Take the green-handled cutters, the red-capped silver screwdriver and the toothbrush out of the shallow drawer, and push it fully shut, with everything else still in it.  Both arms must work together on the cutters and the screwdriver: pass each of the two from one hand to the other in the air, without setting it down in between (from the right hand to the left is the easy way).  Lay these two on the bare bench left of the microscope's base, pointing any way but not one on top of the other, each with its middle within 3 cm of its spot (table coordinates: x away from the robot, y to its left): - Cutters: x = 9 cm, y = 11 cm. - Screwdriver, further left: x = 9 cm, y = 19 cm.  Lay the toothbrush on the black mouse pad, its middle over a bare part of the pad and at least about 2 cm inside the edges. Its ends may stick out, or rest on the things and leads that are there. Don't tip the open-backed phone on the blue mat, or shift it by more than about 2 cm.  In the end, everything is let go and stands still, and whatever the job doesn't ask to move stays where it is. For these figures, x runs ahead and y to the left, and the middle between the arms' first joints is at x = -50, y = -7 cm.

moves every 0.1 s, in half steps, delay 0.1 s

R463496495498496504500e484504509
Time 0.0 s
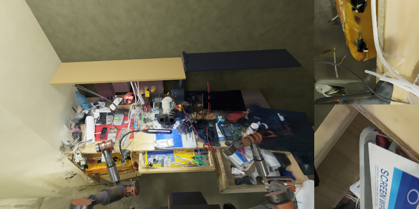C550 R632798380499596527576483563072e669773310 L408798372500596528499472596072e440778303

R375484478495484515500e442510531 L497498500
R287458459494470527500e398510555 L497498500
R255430439496462528500e374500566
R287420432499462523500e381488562
R364440451502472514500e419486541
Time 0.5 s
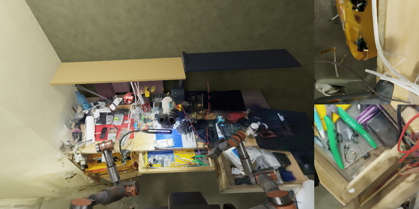C550 R589787368476595521562498578072e651774320 L408798372500596528498472596072e440778303

R450476481501488504500e468494515
R492498497
hold
R501504499
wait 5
R486508502499496499500e496498501
R453532508496488498500e487494509
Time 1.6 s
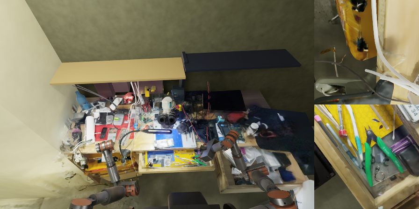C550 R576783364471594518554500584072e640771325 L408798372500596528499472596072e440778303

R423562513493480495500e477488516
R413590511492474488500e471482521
R422602506494474484500e471478524
R446594503497478484500e475480520
R473560503499486487500e485488513
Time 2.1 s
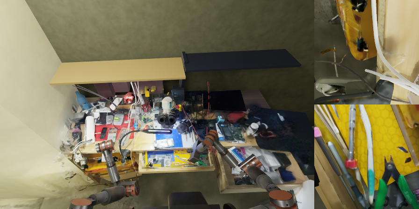C550 R556806367478597508535501594072e635768329 L408798372500596528499472596072e440778303

R490522501500494494500e493494507
R497504500
hold
hold
hold
R500508500500500492460
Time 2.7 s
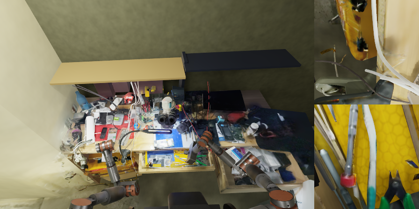C550 R555809367480598507533500594072e632767331 L408798372500596528499472596072e440778303

R501518501499500484460
R499518501501500483470
R500520503499500482485
R497520503499500482495
R497518503501500483500
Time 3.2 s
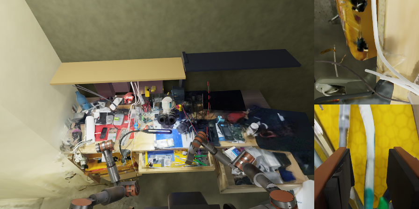C550 R555814368495600507533495594022e627765332 L408798372500596528499472596072e440778303

R499520501501500489500
R499524501
R499522499
R501518499
R500516500
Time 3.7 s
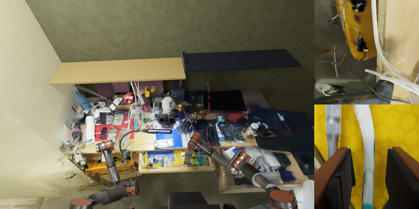C550 R555819368502600507533492594021e622765332 L408798372500596528499472596072e440778303

R500514500
R501508499500500500478
R501502499500500500478
R500500500500500500491
R500500500500500500491
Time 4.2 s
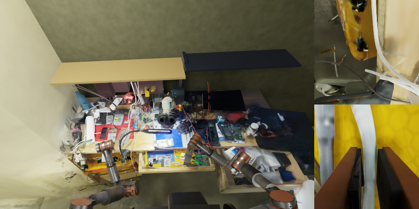C550 R555822368502600507533492594009e622765332 L408798372500596528499472596072e440778303

R500500500500500500491
R500490500
R500478500
R500476500
R500476500
R500474500501500504491
R500474500502498509491
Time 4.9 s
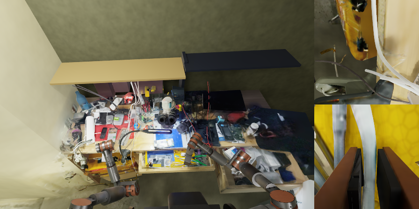C550 R555816367501600507532493595009e623764332 L408798372500596528499472596072e440778303

R504476499504500510491
R506476497505500512491
R507478496506500513491
R504478496505500512491
R504478496505498512491
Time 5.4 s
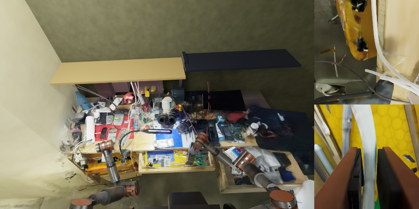C550 R555809366489599512532492595009e630766332 L408798372500596528499472596072e440778303

R506478497505500512491
R507478496504500513491
R506476495505498514491
R506488497503500506491
hold
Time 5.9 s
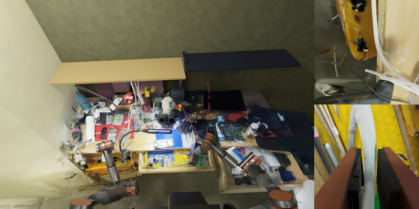C550 R557803366479596516531491595009e637767330 L408798372500596528499472596072e440778303

hold
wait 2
R512496508500506500491e506496503
R547482531497522497491e525484513
R589462554495540494491e544468525
R623442570496556496491e564456531
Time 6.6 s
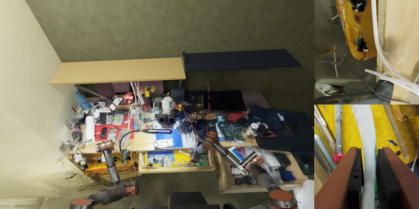C550 R567799371484597516547493588009e643763333 L408798372500596528499472596072e440778303

R642424573496566496491e576444531
R648412568497568497491e578436529
R642406558501566499491e577436522
R627410541501558499491e566442516
R596426526503544500491e552452510
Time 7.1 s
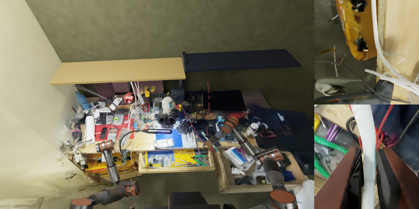C550 R604777387498598519590494544009e660750339 L408798372500596528499472596072e440778303

R557454515503526500491e532470503
R522482507501508501491e513488502
R504496502
hold
hold
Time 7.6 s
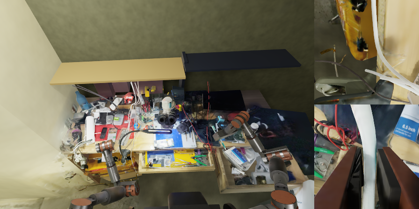C550 R612771389499598521594494533009e665744340 L408798372500596528499472596072e440778303

hold
R498508507497506500491e494502503
R500532524490520504491e487506504
R502560538483536508491e480510502
R508582541478546506491e476512503
R513590535479546503491e473512503
R514580525482538501491e476510503
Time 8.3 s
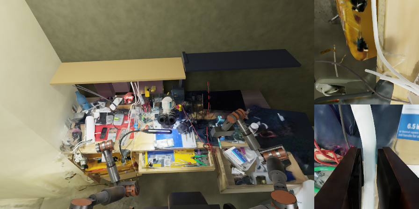C550 R614787399499600506600501500009e662746341 L408798372500596528499472596072e440778303

R511554512487524498491e484506503
R503520503496508498491e493502501
hold
hold
hold
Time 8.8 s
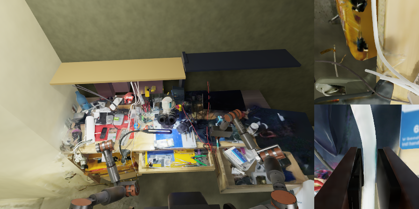C550 R616794401500600501599500489009e659747341 L408798372500596528499472596072e440778303

hold
R500512503
R501522504
R501524504
R500526506
R500524503
R500520500
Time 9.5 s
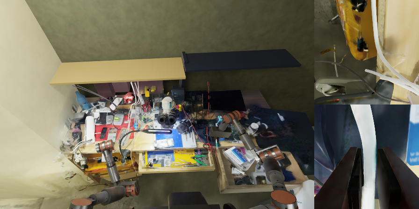C550 R616800402500600501599500489009e658749340 L408798372500596528499472596072e440778303

R501518501
R500516500
R500508500499500501514
R500502500499500501511
hold
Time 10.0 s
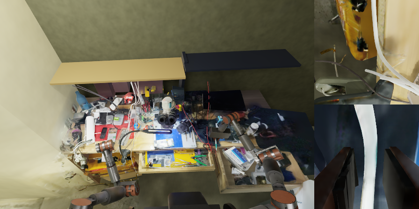C550 R616804403500600500599500489021e658750340 L408798372500596528499472596072e440778303

hold
hold
hold
R500490500
R499480499
R500478500
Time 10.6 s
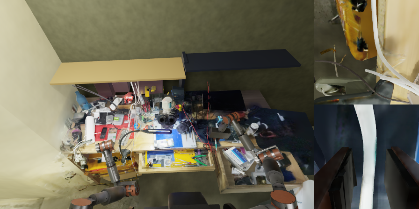C550 R615802402500600500599500490020e658750340 L408798372500596528499472596072e440778303

R500478500
R500478500504494499500
R500478497510490499500
R502478496511486501500
R503480494513484499500
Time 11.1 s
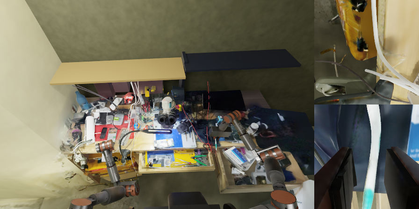C550 R615796402499600505600501495020e660748340 L408798372500596528499472596072e440778303

R503480494513484499500
R502480493513484499500
R502490496507492499500
hold
hold
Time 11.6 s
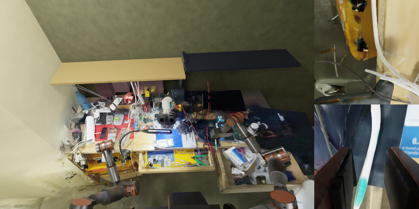C550 R615791401499599515600500507020e664748338 L408798372500596528499472596072e440778303

hold
R445484472499476501500e481502509
R354454411499430501500e444502524
R348448398501424501500e436500525
R430474453503464500500e468498513
R488494492501494499500
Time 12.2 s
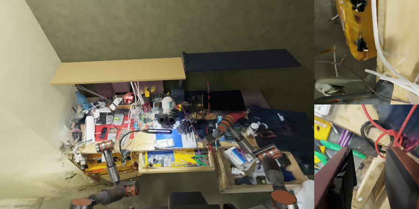C550 R592784385493599513589500545020e657748341 L408798372500596528499472596072e440778303

hold
hold
hold
R472516493500488503500e489506499
R405560470500460503500e458522498
R340600437501432504500e424536494
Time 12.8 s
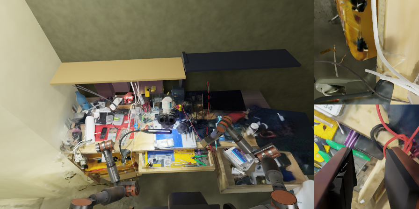C550 R586787383492599513584500554020e653749341 L408798372500596528499472596072e440778303

R312610406504416507500e409540489
R331594397505424506500e417534486
R390560424506450503500e442520490
R458522468501480501500e478508496
R495504494
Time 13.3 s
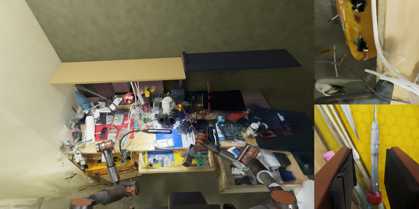C550 R548810362480598508539500592020e635757339 L408798372500596528499472596072e440778303

hold
hold
hold
R501510504502500496500 L503494492500500506460
R502520509503500492500 L505488482498500513460
R504524510503500492500 L508488479498500513475
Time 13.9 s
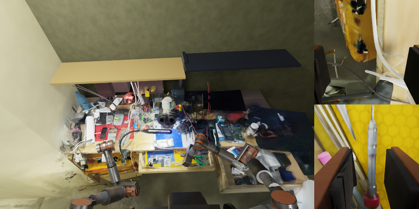C550 R548811364483598509539499592020e634757339 L408797371496596528499472596043e440778302

R501526507503498492500 L509488481498500513490e481516482
R501526504503498494500 L509488481499500514500e473518482
R501524501 L505488479499502514500
R501522499 L508488479498502513500
R500520500 L509486481499502514500
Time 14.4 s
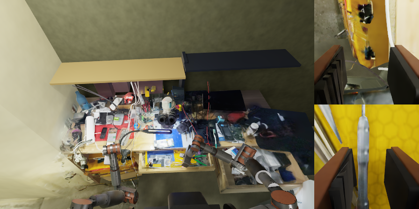C550 R549818365487599511538494592020e632758338 L409793365484595527503473596027e438781298

R500518500 L508486479499500514500e486510488
R501514499 L508488479498500513500e482510492
R500506500499500499480 L507488480498502515500
R500502500499500499480 L509488481498500515500
R499500499500500500491 L514486482498500515500
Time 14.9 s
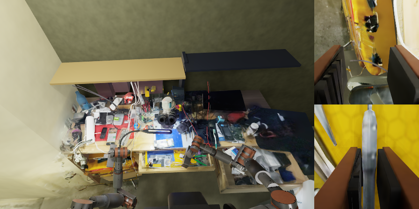C550 R549821366488599511538495592009e632759337 L412789359469592525507476597027e437783295

R499500499500500500491 L513484485498502515500
R500490500500500500491 L515484487498506515500
R500478500 L517484490498510515500
R499474501 L520484495499516514500
R499476501 L520484498499522514500
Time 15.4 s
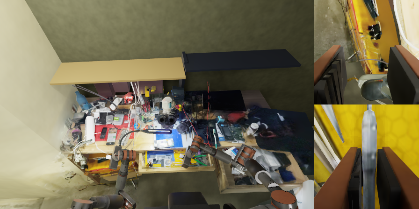C550 R548818364488599510538495593009e632758338 L416784356458587526518479596027e437784295

R499476499501492501491 L520486501497524514500
R497476494501482501491 L520486504497522514500
R497478494500474500492 L520486507498520513500
R496480493499468501492 L521486508498522513500e511500498
R496480493500468503492 L522484507498522513500e514500495
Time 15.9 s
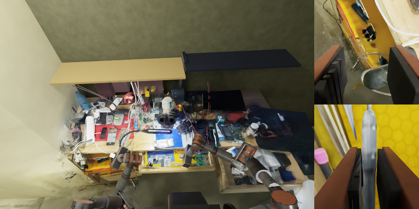C550 R547812363485599507519496598009e632755341 L421780357453582534540486590027e436784295

R496478493501470501492 L522486504497520511500
R496478493501470501492 L520486507498520513500
R496478493500468503492 L521486508498520513500
R496480493499468501492 L522486507498520513500e509500498
R496480493500470500492 L522486507498520513500e512500495
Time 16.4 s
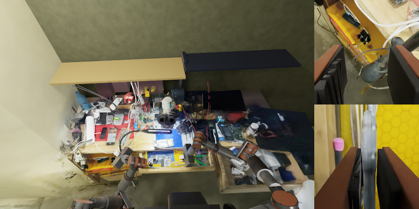C550 R546807360481598503491495599009e634751343 L426777358451578540557493582027e436784296

R496478493501470501492 L521486505497520511500
R496478493500468503492 L521486508498520513500
R496480493500468500492 L521486508499522511500
R495480491501468501492 L521484505498522513500e507500496
R495478491500468503492 L522484507498520513500e514500495
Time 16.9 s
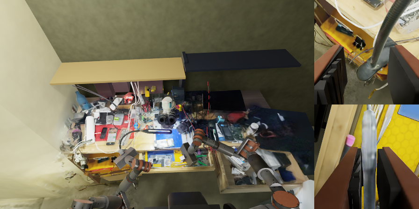C550 R546800358480598497458495590009e634747346 L432772360451572550574504567027e437784296

R496478493499470501492 L522486507498520510500
R497488497500484500492 L511492503498512507500
hold
hold
hold
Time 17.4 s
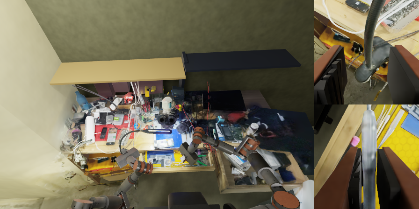C550 R545798357481598494446494584009e633744348 L435770361453570553579508560027e438784296

hold
L507502505500504500500e500502497
L524508521500518503500e497504494
L552514536498536507500e493506490
L579524545497550508500e494508487
L604532546495562507500e491510484
L631540537494570505500e490510480
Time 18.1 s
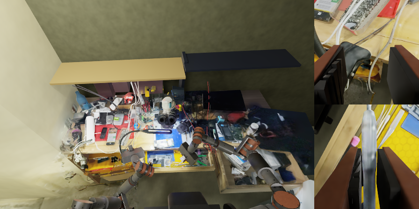C550 R545798357481598494445494584009e633744348 L453775372473569567596514525027e436785293

L653548523497576503500e488512478
L667552499499578499500e484512474
L675554473499578496500e486512475
L671550450498574491500e487510474
L659542434498568489500e488510475
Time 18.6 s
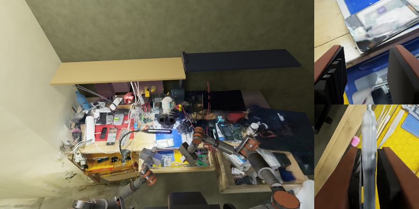C550 R545798357481598494445494584009e633744348 L496786371522569569590512458027e433788288

L641532423499560484500e488508478
L620524421498550483500e487508480
L591516428498538486500e492506483
L564508445501528489500e494504487
L536504468499516493500e495502491
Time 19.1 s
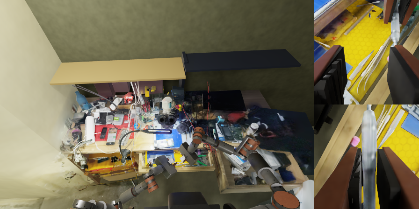C550 R545798357481598494445494584009e633744348 L531793351563562546559501419027e430790283

L509504489e499500499
hold
hold
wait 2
L506508503
L511516506
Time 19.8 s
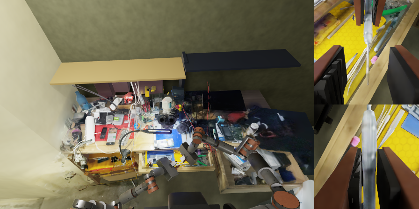C550 R545798357481598494445494584009e633744348 L533794349565562544556499417027e430790282

L510518508
L510518508
L508514506
L507508505
L507506505
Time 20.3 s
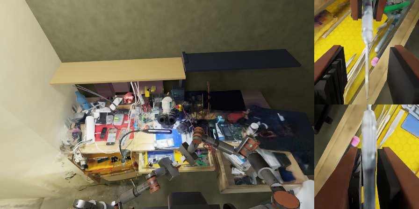C550 R545798357481598494446494584009e633744348 L535798351565562544556499417027e430790282

L507506505
L504504502500500500473
L501502501500500500473
L500500500500500500494
hold
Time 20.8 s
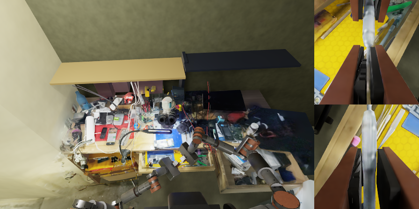C550 R546798357481598494446495584009e633744348 L536799351565562544556499417003e431790282

hold
hold
R500500500500500500514
R500500500500500500509
hold
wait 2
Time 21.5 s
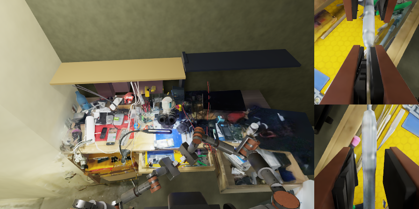C550 R546798357481598494446495584018e633744348 L536799351565562544556499417003e431790282

hold
hold
R500488500500500500510
R500478500500500500510
R500486500
R500484500 L494492497e491500508
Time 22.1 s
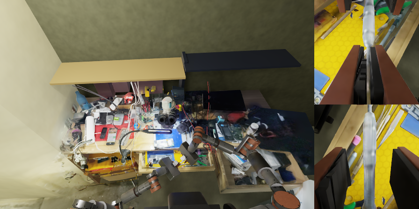C550 R546795357481598494445495584027e633743348 L536799351565562544556499417003e430790282

R500476500 L489486494e488500508
R499474501500506500500 L488484492
R499474501500510500500 L488484492
R499474501501520501500 L488484492
R500474500501530501500 L488484490
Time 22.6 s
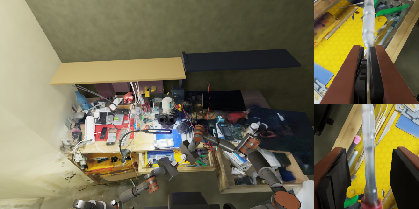C550 R545789356480598495454495588027e632741349 L533795350565562544556499417003e429790283

R500474500500530500500 L488484490
R500474503500532500500 L488484492
R499486501500518500500 L493492495
hold
hold
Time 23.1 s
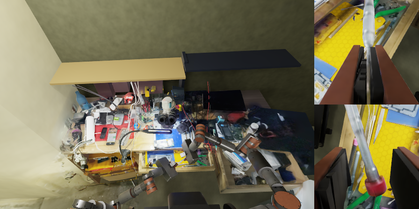C550 R545784357480598499473495596027e632740350 L531792348565562544556499417003e428790283

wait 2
L485502522500490500498e501500499
L441510575497468503498e500500500
L383518628496440504498e499498501
L328520656497420506498e499500501
L290516653498410504498e499498501
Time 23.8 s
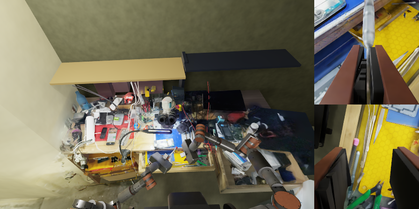C550 R545784357480598499473495596027e632740350 L512795368546564561581499441003e428790282

L274508629500408500498e499498501
L285504590503416500498e500498500
L325502554504434499498e500500497
L393500527503462500498e499500499
L461500508501486501498e500500500
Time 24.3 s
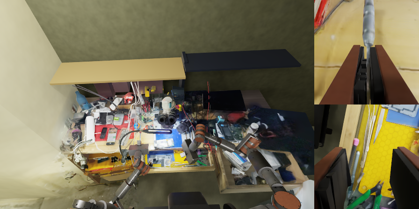C550 R545784357480598499473495596027e632740350 L456797394490564576599500514003e428790282

L496500501
hold
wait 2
R504506502499504501500e506512495
R515524505497520506500e517542477
R532546509494540508500e532578455
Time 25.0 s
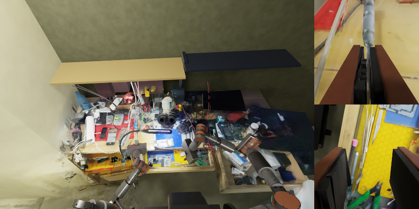C550 R545785357478598500476495597027e633743348 L456797395489563576599500515003e428790283

R556566514493554507500e543600431
R581580518493564504500e552606415
R601588516492568500500e557598405
R611584510493562495500e554582405
R602568502496550496500e546558420
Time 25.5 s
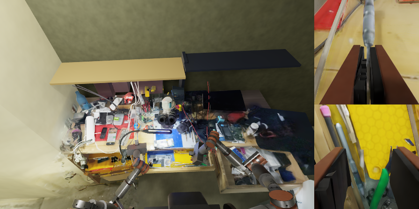C550 R568805363478597509537500593027e645767329 L456797395489563576599500515003e428790283

R565542497497532497500e529534449
R526516498497512497500e509512481
R504504499
hold
hold
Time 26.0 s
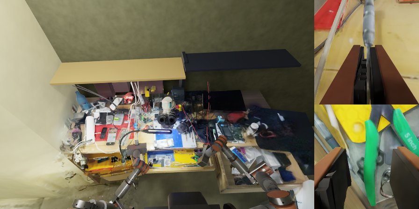C550 R577811363482598510550500587027e650774319 L456797395489563576599500515003e427790283

hold
R499510501 L500504500
R497522503 L500510500
R497526503 L499512499e467500514
R497526503 L499512499e461500519
R499526501 L499512501
R500528500 L499512501
